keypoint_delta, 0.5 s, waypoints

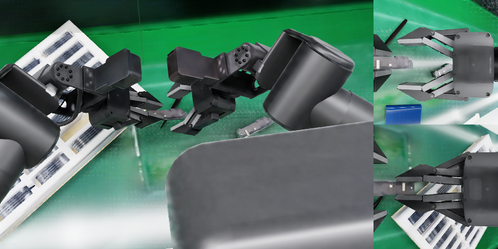R -18 791 323, -64 77 -7, -11 0 99, 62. L -62 784 320, 70 71 8, 11 0 -99, 18. Camera 881, 0 94 35, 100 0 0

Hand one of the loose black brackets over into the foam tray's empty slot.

R627510524567522468512521462 L409479465446531577432532533
